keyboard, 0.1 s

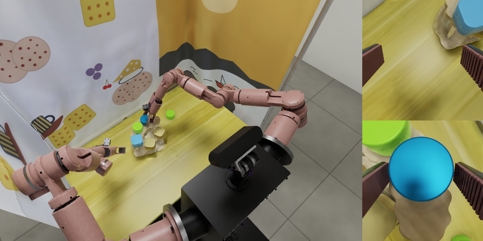R -199 1091 763, -43 90 -10, -23 0 97, 67. L -327 1022 543, 1 85 53, 100 0 -2, 80. Camera 1226, 0 82 57, 100 0 0

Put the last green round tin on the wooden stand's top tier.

R> d7 r12 w3 L> z2
